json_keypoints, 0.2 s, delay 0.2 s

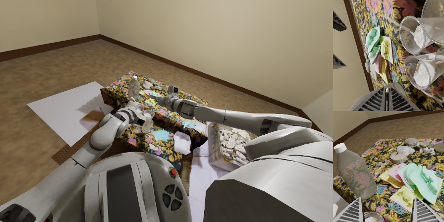R 611 -289 264, 85 9 -51, -9 -94 -32, 75. L 594 -161 228, 76 -47 -44, -22 46 -86, 2. Base. Head -26 48. Camera 45 -1 767, 59 -43 -68, -37 -90 24
{"right": {"points": [509.0, -299.8, 326.0, 615.8, -244.5, 279.4, 606.9, -333.9, 249.0]}, "left": {"points": [502.4, -104.8, 281.2, 591.6, -156.0, 218.4, 596.4, -166.3, 237.5]}, "base": [0.0, 0.0, 0.000], "head": [-0.455, 0.831]}

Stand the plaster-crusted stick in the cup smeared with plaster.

{"right": {"points": [479.1, -308.7, 307.4, 600.7, -283.7, 271.2, 574.4, -373.8, 249.0]}, "left": {"points": [498.4, -111.6, 297.9, 577.2, -167.7, 226.1, 586.0, -173.4, 243.1]}}
